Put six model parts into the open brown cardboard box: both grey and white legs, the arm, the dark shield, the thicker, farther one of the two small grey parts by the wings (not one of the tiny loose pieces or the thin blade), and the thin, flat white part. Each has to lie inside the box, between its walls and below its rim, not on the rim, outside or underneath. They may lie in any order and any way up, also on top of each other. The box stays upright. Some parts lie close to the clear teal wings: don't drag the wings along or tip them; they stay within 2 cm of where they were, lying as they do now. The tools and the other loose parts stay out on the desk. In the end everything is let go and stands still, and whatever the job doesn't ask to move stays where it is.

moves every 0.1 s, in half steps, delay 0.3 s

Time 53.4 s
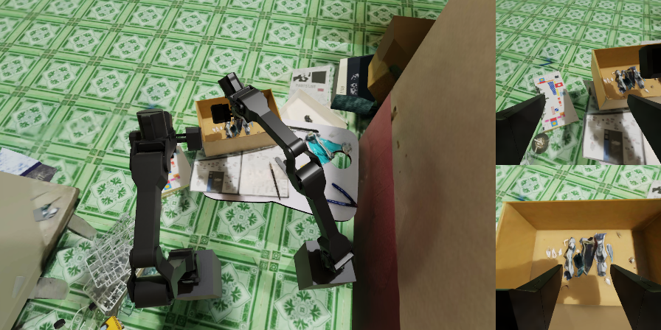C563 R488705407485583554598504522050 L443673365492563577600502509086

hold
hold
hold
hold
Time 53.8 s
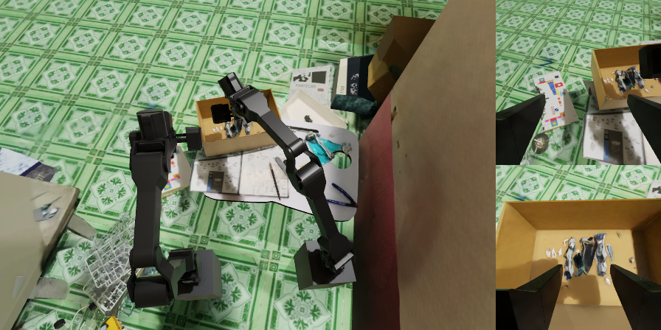C563 R488705407485583554598504522050 L443673365492563577600502509086

hold
hold
hold
hold
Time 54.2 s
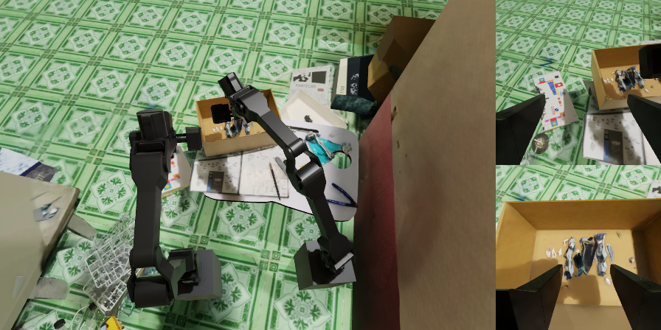C563 R488705407485583554598504522050 L443673365492563577600502509086

done
